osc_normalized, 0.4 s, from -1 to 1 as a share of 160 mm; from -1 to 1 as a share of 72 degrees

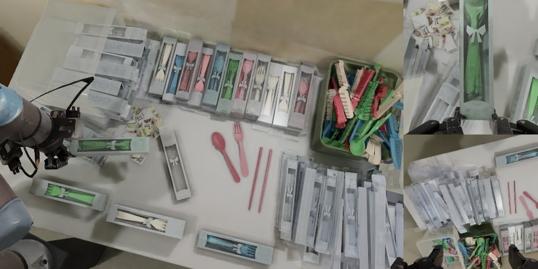R 371 -373 401, 44 1 -90, 4 100 3, 87. L 327 317 111, 0 0 -100, -89 -45 -1, 38. Camera 310 -59 856, 24 11 -96, 42 -91 0

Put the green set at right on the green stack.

[0.000, 0.000, 0.000, 0.000, 0.000, 0.000, -0.99, -0.181, 0.262, -0.044, 0.000, 0.004, -0.087, 0.37]
